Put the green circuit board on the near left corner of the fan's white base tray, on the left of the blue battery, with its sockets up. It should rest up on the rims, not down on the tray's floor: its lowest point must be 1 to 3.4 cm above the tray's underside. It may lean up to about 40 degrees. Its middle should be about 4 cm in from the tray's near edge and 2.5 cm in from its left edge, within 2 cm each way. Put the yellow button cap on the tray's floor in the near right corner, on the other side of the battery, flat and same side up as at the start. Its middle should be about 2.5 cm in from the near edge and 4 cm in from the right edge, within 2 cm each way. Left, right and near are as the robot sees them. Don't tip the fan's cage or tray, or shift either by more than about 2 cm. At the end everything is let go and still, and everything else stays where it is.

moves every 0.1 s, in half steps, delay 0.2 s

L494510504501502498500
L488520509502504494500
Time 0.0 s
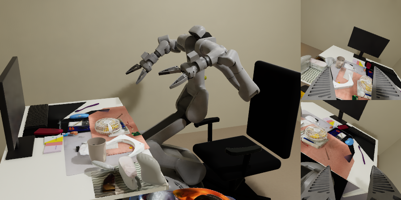C520 R465649772428563472440464572118e553616865 L518612633411533468458467585119e655633672

L485524507500504494500e523462483
L486522503500504494500e530454488
L487526512501508492500
L488526510502508490500
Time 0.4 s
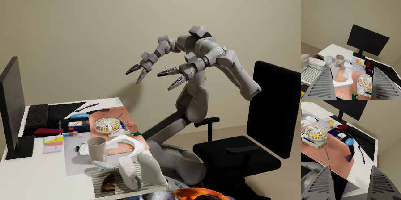C520 R465649772428563472440464572118e553616865 L516616634411536471459468585119e657630669

L487526508502510490500e512458466
L486526510501510492500e512454466
L486528510501508492500
L486526510502508490500
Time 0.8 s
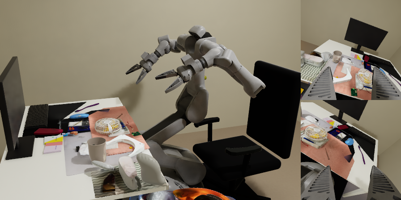C520 R465649772428563472440464572118e553616865 L513621637412541477463469588119e659622663

L490514503500506494500
L490514505500508494500
L488522510501510492500e498458465
L486526510500510489500e496448458
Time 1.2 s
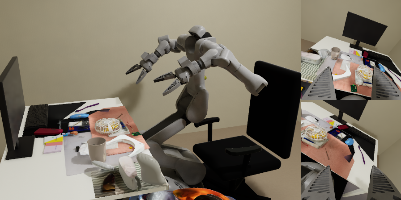C520 R465649772428563472440464572118e553616865 L510625638413546482466471589119e659616657

L486528510500510487500
L484526509500512487500
L489516507501508492500
L491518512501508492500
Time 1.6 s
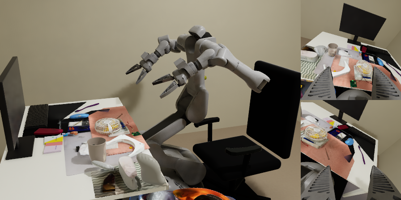C520 R465649772428563472440464572118e553616865 L508629640415552488470473591119e657609650

L488524515500510489500
L486526514500512487500
L486526514500512487500e474452461
L486526514500512487500e474452465
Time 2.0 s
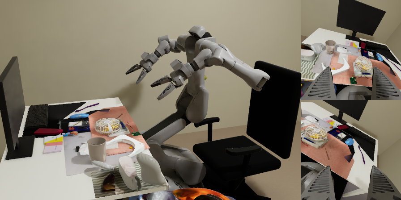C520 R465649772428563472440464572118e553616865 L505633641418557493474474593119e653604643

L487526512498510487500
L486526510498508487500
L486528514500508487500
L484526514500510487500
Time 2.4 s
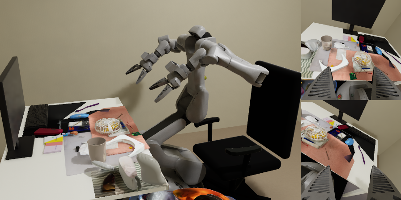C520 R465649772428563472440464572118e553616865 L502638643423564498479477595119e647595636

L484524514498510487500
L486526514499508485500
L488526515499506485500
L486526514499506485500
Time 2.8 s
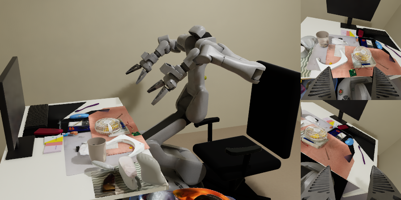C520 R465649772428563472440464572118e553616865 L499642645429570502482479596119e639589630

L484526514498506487500
L484526514498506487500
L490520511500504489500
L490520511500504489493
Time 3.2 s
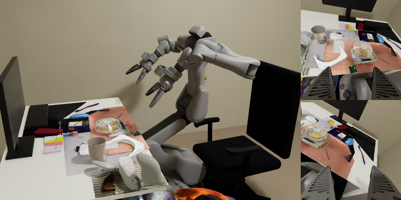C520 R465649772428563472440464572118e553616865 L497647647436577504484482597119e629582625

L487524512498502487493
L485526512499502485500
L486526514499502485500
L485524512498502487500
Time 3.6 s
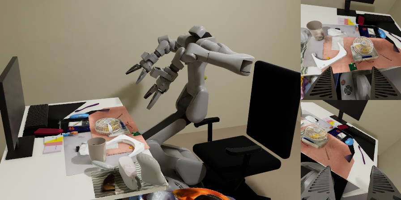C520 R465649772428563472440464572118e553616865 L494652649443582504485484598111e621577623

L469492504496502494500
L459484502494502494500e426516475
L454486503493500491500e417500472
L454488504493498489500e410482472
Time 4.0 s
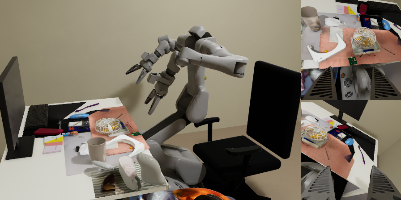C520 R465649772428563472440464572118e553616865 L496661652452588506483484597111e612579621

L449490505491498488500e407464470
L449488505492496487500e400444470
L451488506492496487500e393422472
L453490506491494484493e382398479
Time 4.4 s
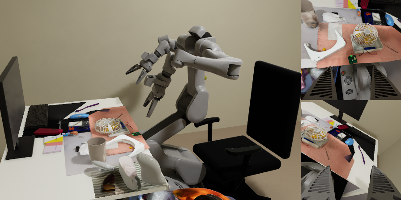C520 R465649772428563472440464572118e553616865 L494666653457590506483486597111e604580618

L455492507492492482493e375384487
L459496502489490479500e370376495
L462500495485490477500e366370505
L468504484483488477500e367368515
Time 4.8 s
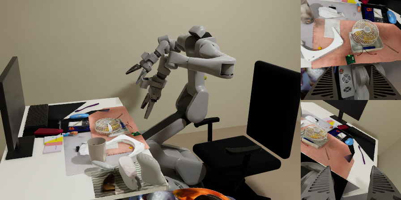C520 R465649772428563472440464572118e553616865 L490669657462592508481484597104e594578615

L472504471480488478500e379370524
L476506460478486477500e389380530
L475506453480484480500e400394536
L469502457484486486500e414416537
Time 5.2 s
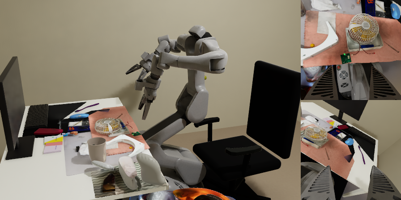C520 R465649772428563472440464572118e553616865 L488674662472596508477485596104e580570615

L458492481491490495500
L473508503498492493500
L487522506499494491500
L495530507500494489494e452480527
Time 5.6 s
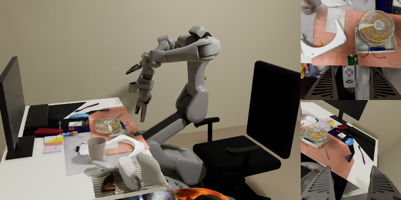C520 R465649772428563472440464572118e553616865 L484677657482598499468495594104e564558621

L498532506502492490494e453478530
L484516503500494494500
L488516504502494494500
L495522507502494494500
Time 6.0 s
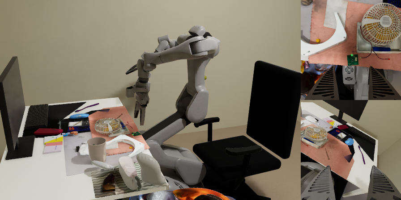C520 R465649772428563472440464572118e553616865 L483683657489599498463498593098e555555625

L499522508502496494500e466484528
L498520506500496494500e464478534
L487506502499496497500
L490508503501496498500
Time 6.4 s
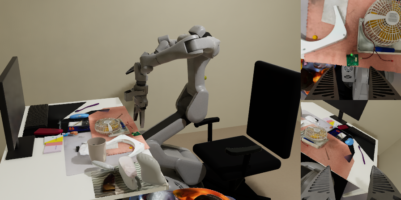C520 R465649772428563472440464572118e553616865 L483688658494600499459498591098e550555629

L499514504501496496500
L501514504e477492522
L501514504501498496500e479488522
L491504501
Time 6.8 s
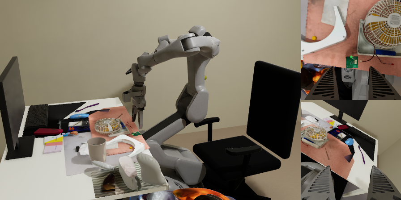C520 R465649772428563472440464572118e553616865 L481690658496600499457499590098e546554632

L495504502
L503508503501498496500
L504510501
L504510501
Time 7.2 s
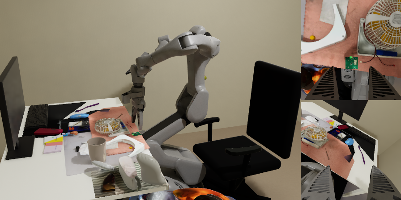C520 R465649772428563472440464572118e553616865 L480691659497600499457499590098e543553635

L503508503e490496511
L503506503e489496513
L497500503
L495502502501498498500
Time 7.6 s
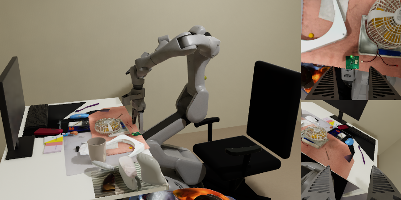C520 R465649772428563472440464572118e553616865 L481693659498600499456500590098e541553636

L497504501
L501506503
L503506503
L503506503
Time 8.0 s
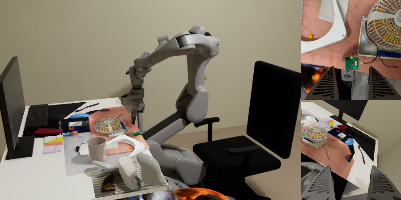C520 R465649772428563472440464572118e553616865 L480693658499600499456500590098e540553637

L501506503
L501506503501500498500
L499506502
L501504504
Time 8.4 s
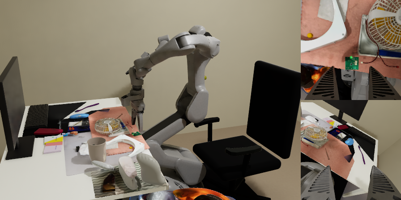C520 R465649772428563472440464572118e553616865 L481694658499600499455500590098e540554637

L502502505
L502500505
L501500504
L501500504
L501500504
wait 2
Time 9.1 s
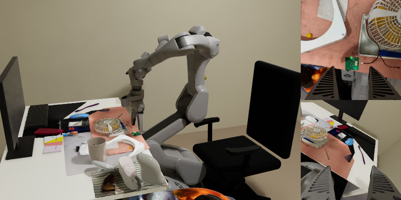C520 R465649772428563472440464572118e553616865 L481695659500600499456500590098e539554638

hold
L501506503501500498462
L503512503501500498461
L506516502500500500481
L502512501500500500505
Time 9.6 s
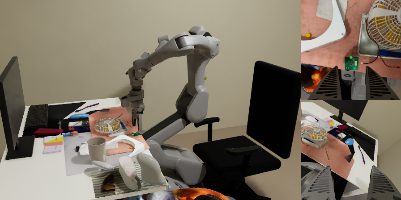C520 R465649772428563472440464572118e553616865 L481696659501600500456500590067e539555638

L501512496
L500512494
L498512493
L497512490
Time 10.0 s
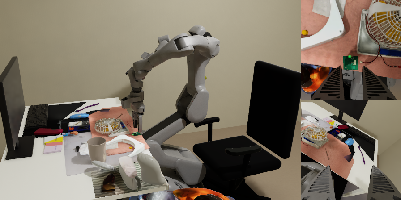C520 R465649772428563472440464572118e553616865 L482698660501600501455500589058e538556638

L499512491
L498510493
L498510493
L499506491
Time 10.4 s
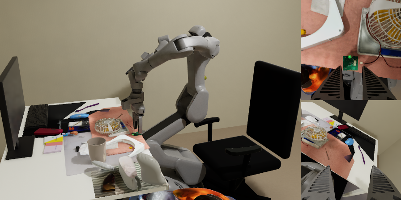C520 R465649772428563472440464572118e553616865 L482699660501600501455499590058e537557638

L497506490
L497506490
L499508491e503510492
L499508491e505510491
